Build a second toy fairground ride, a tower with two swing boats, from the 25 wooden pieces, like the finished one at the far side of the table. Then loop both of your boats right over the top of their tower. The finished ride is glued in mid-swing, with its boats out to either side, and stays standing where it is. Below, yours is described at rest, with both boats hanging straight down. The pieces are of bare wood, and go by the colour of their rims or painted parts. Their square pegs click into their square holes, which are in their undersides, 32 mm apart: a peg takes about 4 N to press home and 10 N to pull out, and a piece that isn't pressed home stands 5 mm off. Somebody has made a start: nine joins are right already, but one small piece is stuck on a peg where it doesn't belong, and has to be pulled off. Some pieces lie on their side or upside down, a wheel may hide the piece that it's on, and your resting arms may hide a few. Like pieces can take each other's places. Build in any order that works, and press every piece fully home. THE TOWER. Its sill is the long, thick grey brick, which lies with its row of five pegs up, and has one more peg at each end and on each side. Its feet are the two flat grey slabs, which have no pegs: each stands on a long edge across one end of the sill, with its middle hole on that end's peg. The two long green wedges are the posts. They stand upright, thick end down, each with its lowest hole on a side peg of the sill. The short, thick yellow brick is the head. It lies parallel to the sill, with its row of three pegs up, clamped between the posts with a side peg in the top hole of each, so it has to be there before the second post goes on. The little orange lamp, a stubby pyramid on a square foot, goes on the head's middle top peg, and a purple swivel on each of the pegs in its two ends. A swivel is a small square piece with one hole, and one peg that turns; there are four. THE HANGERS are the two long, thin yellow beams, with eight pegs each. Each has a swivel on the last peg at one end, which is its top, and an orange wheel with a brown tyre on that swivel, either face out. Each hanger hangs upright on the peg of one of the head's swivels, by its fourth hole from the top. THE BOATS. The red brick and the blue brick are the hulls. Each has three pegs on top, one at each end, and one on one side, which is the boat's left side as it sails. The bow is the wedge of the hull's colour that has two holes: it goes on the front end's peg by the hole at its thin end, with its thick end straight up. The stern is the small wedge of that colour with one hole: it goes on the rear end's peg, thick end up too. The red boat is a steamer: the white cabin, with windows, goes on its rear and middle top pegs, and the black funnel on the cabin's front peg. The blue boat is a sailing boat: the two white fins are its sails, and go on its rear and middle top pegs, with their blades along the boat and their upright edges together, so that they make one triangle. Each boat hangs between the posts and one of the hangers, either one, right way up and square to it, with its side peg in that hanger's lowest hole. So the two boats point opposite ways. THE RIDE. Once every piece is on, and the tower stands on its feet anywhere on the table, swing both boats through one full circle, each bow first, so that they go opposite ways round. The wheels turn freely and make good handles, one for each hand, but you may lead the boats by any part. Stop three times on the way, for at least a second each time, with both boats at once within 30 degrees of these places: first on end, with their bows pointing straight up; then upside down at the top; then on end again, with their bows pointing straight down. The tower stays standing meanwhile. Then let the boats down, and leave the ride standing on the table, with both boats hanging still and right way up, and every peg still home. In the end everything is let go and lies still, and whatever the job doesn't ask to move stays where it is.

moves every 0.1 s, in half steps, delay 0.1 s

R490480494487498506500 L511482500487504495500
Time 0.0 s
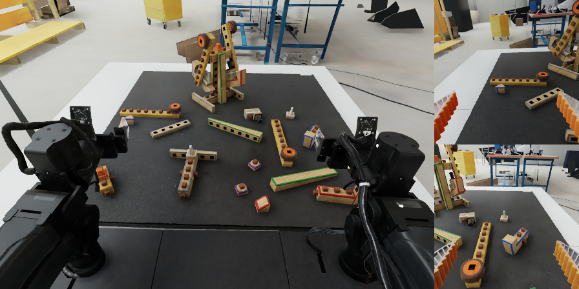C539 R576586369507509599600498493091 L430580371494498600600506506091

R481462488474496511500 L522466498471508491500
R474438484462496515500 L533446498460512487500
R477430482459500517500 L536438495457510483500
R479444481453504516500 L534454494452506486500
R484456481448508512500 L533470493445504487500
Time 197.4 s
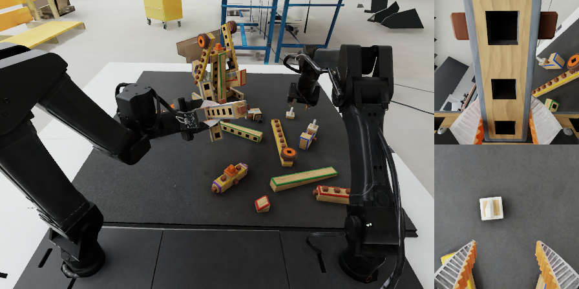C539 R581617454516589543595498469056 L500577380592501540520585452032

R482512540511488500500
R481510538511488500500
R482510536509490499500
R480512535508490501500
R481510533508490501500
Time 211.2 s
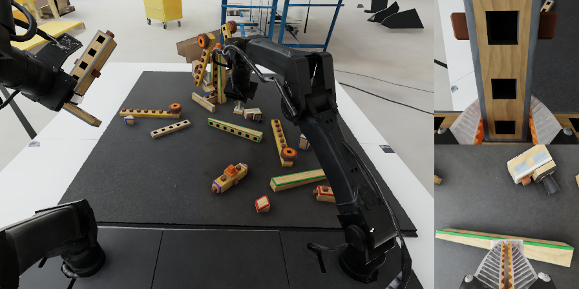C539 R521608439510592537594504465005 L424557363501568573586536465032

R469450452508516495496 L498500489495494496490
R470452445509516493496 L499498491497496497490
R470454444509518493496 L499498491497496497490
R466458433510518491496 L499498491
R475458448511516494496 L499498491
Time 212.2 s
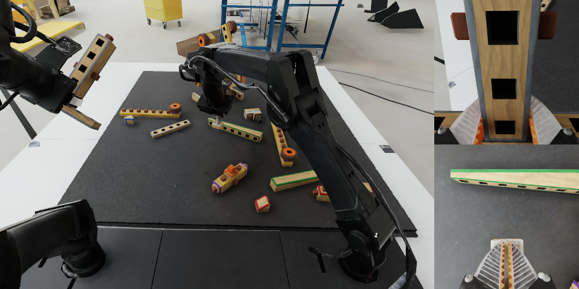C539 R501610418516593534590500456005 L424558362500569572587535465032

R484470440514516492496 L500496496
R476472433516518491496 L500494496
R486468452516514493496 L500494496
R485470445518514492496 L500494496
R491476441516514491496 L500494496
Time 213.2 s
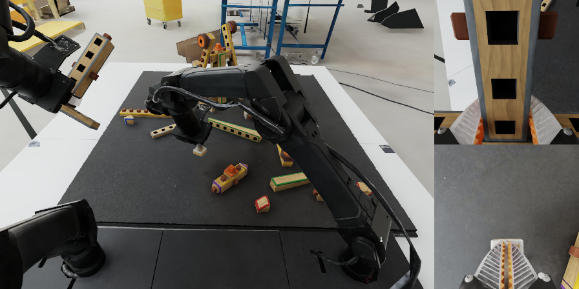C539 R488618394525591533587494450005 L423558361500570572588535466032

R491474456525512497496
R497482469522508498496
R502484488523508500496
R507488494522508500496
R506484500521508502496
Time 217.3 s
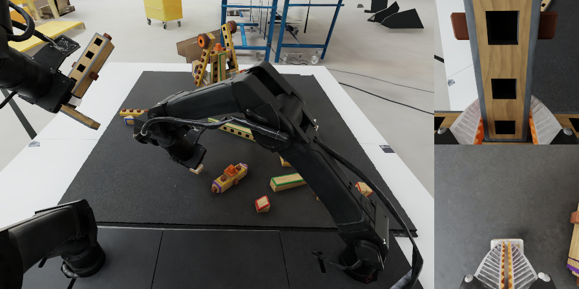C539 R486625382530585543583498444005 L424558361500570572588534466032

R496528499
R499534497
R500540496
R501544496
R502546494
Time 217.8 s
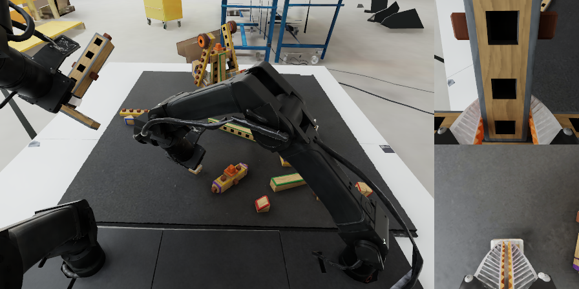C539 R485626383529585543583501444005 L424558361500570572588534466032

R504544495495500496496
R505542493496500494496
R505540493494500493496
R504538495494500493496
R505538493494500493496
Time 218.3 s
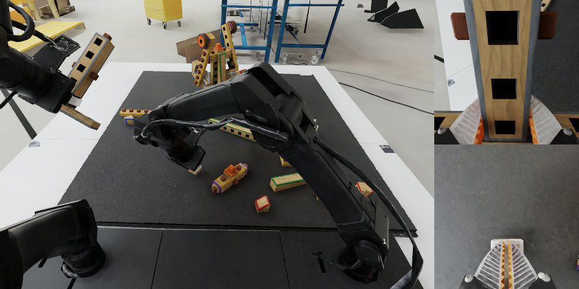C539 R485626383528585544583502444005 L424558361500570572588534466032

R505538493494500493496
R505538493494500493496
R505538493494500493496
R505538493494500493496
R504534495496500494496
R501524496
R498508499
R496504499
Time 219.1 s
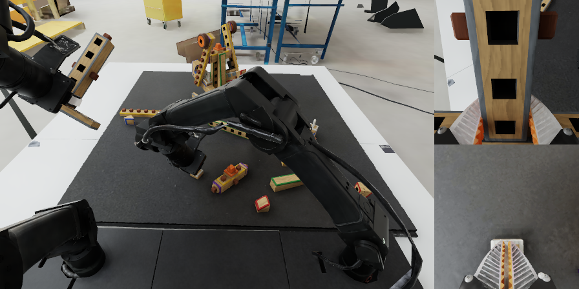C539 R486630382531585542583498444005 L424558361500570572588534466032

R496504499
R496504499
R496504499
R496504499
R496504499
R496504499
R498504499
R498504499
R498504499
R496504499
R496504499
R498504499
R498504499497500501534
R496504499497500501534
R498504499497500501524
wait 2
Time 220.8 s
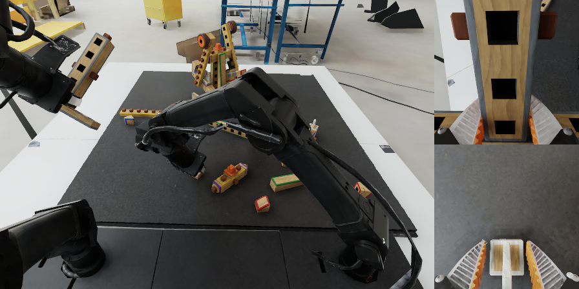C539 R486631382531585542583498444038 L424558361500570572588534466032

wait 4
R491478490
R486458482
R483430472495490496500
R488410463491482490500
R501410468482470485500
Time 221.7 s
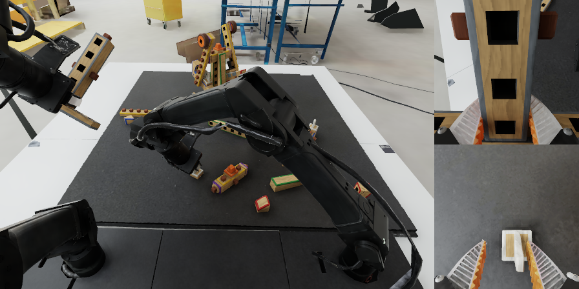C539 R482627381528586543584500445038 L424558361500570572588534466032

R512410479477462482500
R521414489475454482500
R519410495474450484500
R520408499475448486500
R520408503475448488500
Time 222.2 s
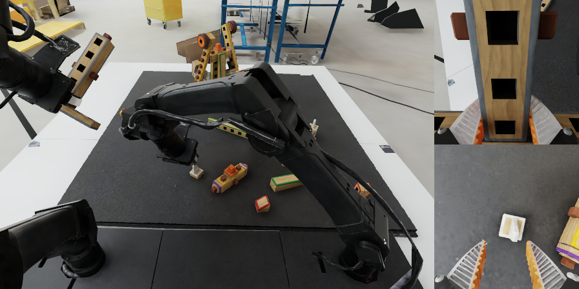C539 R480618378527588539593487466038 L424558361500570572588534466032

R523410500475446488500
R522412498476444489500
R523412496476442491500
R523412496478442491500
R523414496479442494500
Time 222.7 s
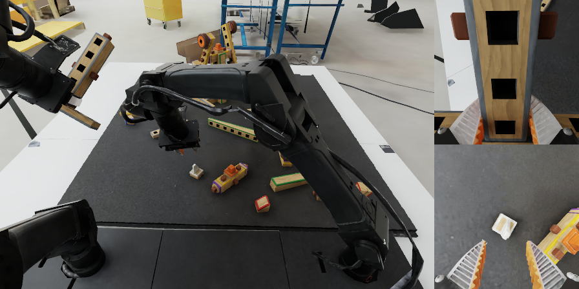C539 R480609379522592533597478498038 L424558361500570572588534466032

R526416495479442494500
R524418494481442495500
R524418494482442497500
R524424492482442497500
R524426492482442497500
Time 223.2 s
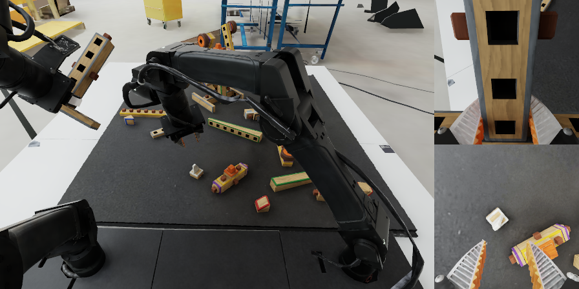C539 R482602380516595528591475532038 L424558361500570572588534466032

R522430493484440498500
R523434492483440500500
R521440489483440500500
R521440491484440502500
R518442492486440503500
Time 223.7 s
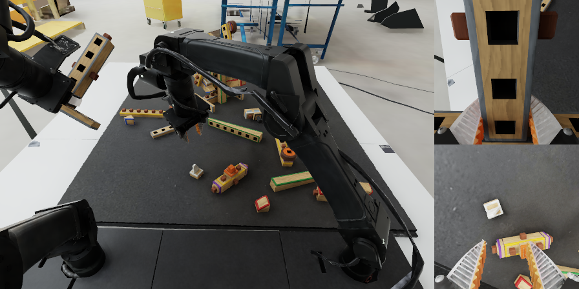C539 R484597380511597522575477562038 L424558361500570572588534466032

R516448491486440503500
R514448491487440506500
R514452491487440506500
R514458492487440506500
R513460494487440506500
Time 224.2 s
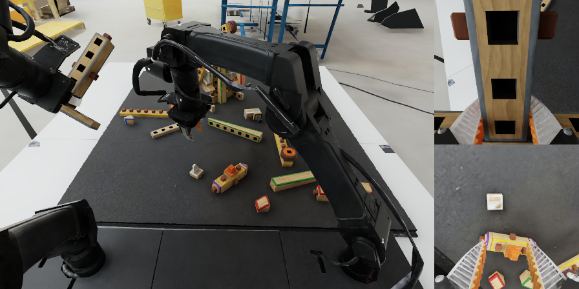C539 R485596380506598516550483585038 L424558361500570572588534466032

R510464495486440508500
R508470495486440508500
R509484493484440507500
R507492494484440507500
R504500495483440506500
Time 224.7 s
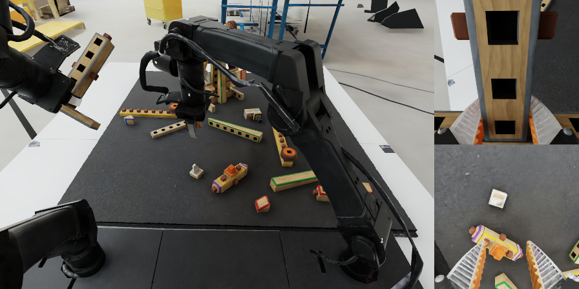C539 R486594381500599511520489597038 L424558361500570572588534466032

R503510497483440506500
R501518496483438506500
R504528495481438505500
R501532496482440508500
R501536498481440510500
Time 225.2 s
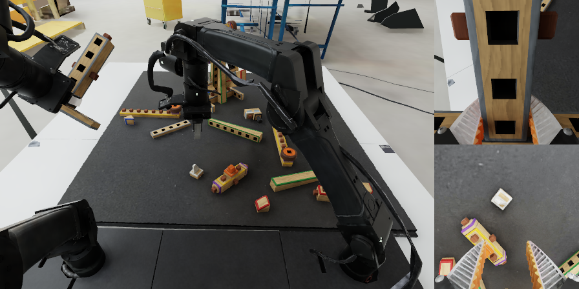C539 R486596382496600504486496599038 L424558361500570572588534466032

R499540497481440510500
R496544499482440512500
R496546499482440514500
R496542500483440517500
R496542500485440518500
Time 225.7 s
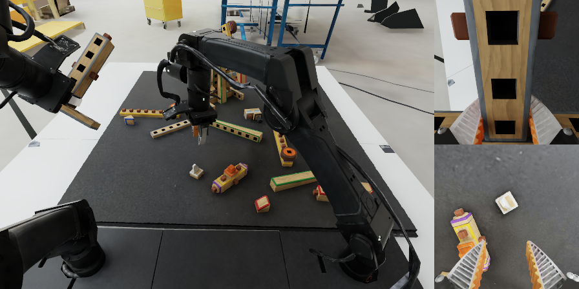C539 R487603382493600494455502589038 L424558361500570572588534466032

R496544500485440518500
R494544498486440520500
R495548496485440522500
R495548492486452518500
R494546489487466517500
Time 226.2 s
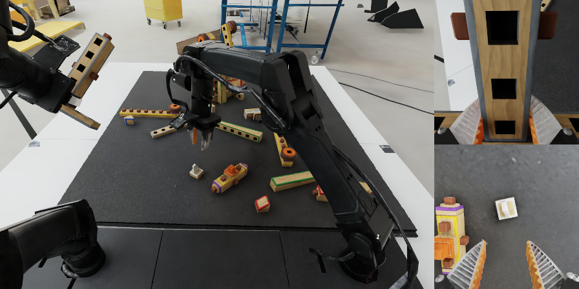C539 R487610384489598485428502569038 L424558361500570572588534466032

R492542488491476513500
R492534488491482512500
R493528491492486510500
R493524491492488510500
R496528488490490509500
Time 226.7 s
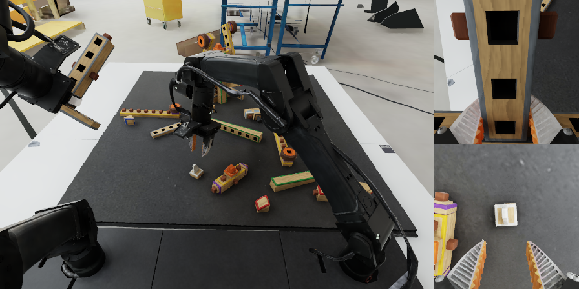C539 R487616384487598482420500560038 L424558361500570572588534466032

R498530484491490507500
R497528486491492507500
R496518488491494507500
R495512490491496507500
R498510489492496505500
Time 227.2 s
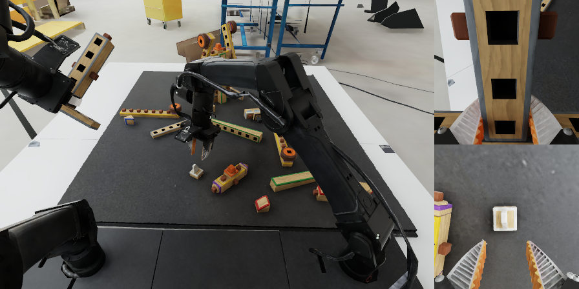C539 R486619383486597482418499557038 L424558361500570572588534466032

R499510487492496505500
R501508487490496505500
R501508485490496505500
R501508485490498505500
R501506485490498505500
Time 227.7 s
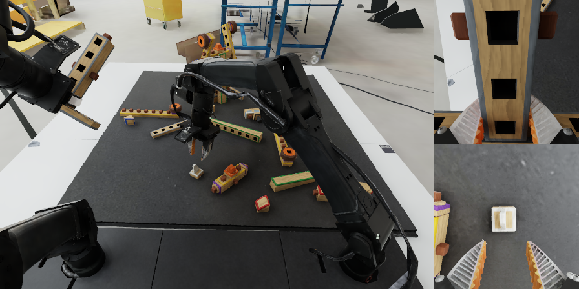C539 R486620383486597482417499556038 L424558361500570572588534466032

R501506487490498503500
R501508487490498503500
R501506487490498503500
R501504487492498505500
R501502487492498505500
R501502487492498505500
R501502487492498505500
R501502487492498505500
R501502487492498505500
R501502487492498505500
R501502487492498505500
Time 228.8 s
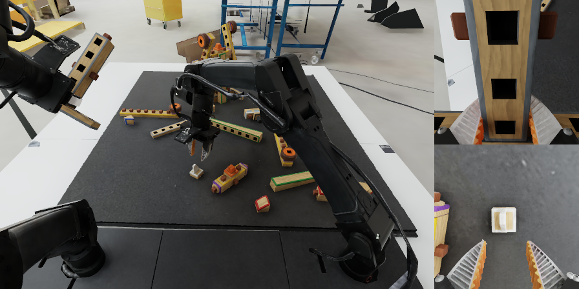C539 R486621383486597481417499556038 L424558361500570572588534466032

R502498490492498503500
R500496496
R501494498
R501496498
R503496499
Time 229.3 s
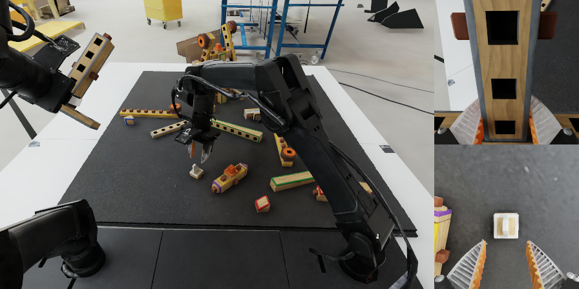C539 R486621382485596478417499556038 L424558361500570572588534466032

R503496499
R501508496
R500520496500502500500
R498530493
R494530493
R488522498
R487516499
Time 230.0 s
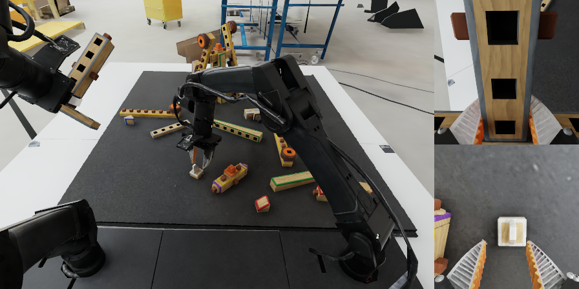C539 R487626381486596477417501555038 L424558361500570572588534466032

R490514498
R491514496
R491514495
R490512494
R490512492
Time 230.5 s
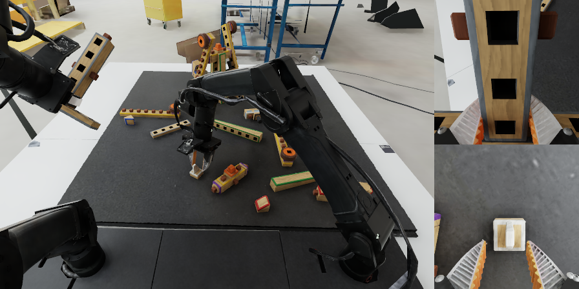C539 R487630381484596478417499555038 L424558361500570572588534466032

R490510492
R491508490
R493506491
R494506489
R494504489
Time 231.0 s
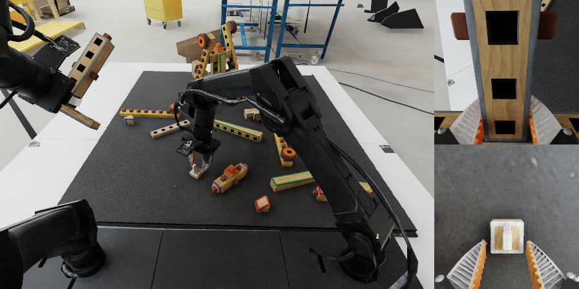C539 R486631381484596479417498555038 L424558361500570572588534466032

R493504491
R495502492
R495502492
R495502492
R495502492
R493502491
R495502492
R497502492
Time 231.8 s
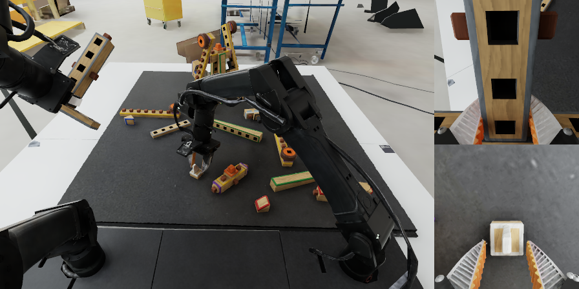C539 R486631381484596479417499556038 L424558361500570572588534466032

R500502496
R499502497
R499502497
R499502497
R499502497
hold
hold
R499502497
R499502497
R499502497
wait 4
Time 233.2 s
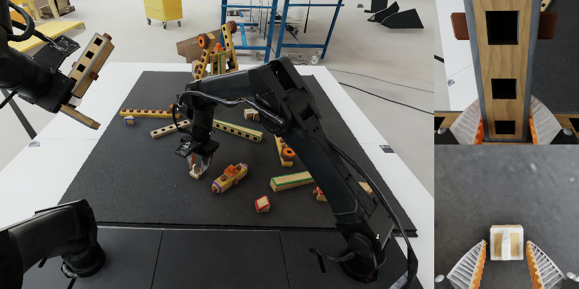C539 R485631380484596478418499557038 L424558361500570572588534466032

hold
hold
R500498500500498500462
R500498500500498500462
R500498500500500500483
hold
